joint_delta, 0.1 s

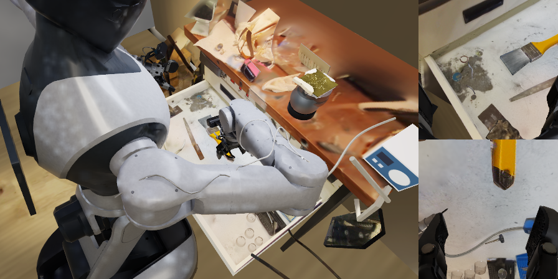R joints 1 -61 -22 -102 -15 -2 63, 337 -65 83, 1 10 -100, 99 -16 -1, 88. L joints 39 7 11 -120 31 1 32, 327 294 195, 76 -55 -34, -59 -81 0, 120. Camera -25 -457 933, 32 47 -82, 83 -56 0

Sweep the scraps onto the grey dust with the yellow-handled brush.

R518673548349489497506522 L500500500500500500500501
